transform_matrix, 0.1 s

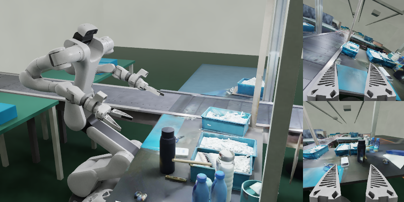R 214 -248 177, 93 3 -37, 1 -100 -4, 119. L 218 251 181, 93 -1 -36, 12 -93 34, 119. Base. Camera 899 -1509 824, -37 86 -34, 92 39 0
right matrix: 0.368 0.013 0.930 0.214 -0.035 -0.999 0.027 -0.248 0.929 -0.042 -0.367 0.177; gripper: 0.119
left matrix: 0.338 0.115 0.934 0.218 0.358 -0.934 -0.015 0.251 0.870 0.339 -0.357 0.181; gripper: 0.119
base: 0.000 0.000 0.000

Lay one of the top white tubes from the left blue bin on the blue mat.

right matrix: 0.367 0.013 0.930 0.214 -0.034 -0.999 0.027 -0.248 0.929 -0.042 -0.367 0.176
left matrix: 0.338 0.115 0.934 0.218 0.358 -0.934 -0.014 0.251 0.871 0.339 -0.357 0.181
base: 0.009 -0.003 -0.004
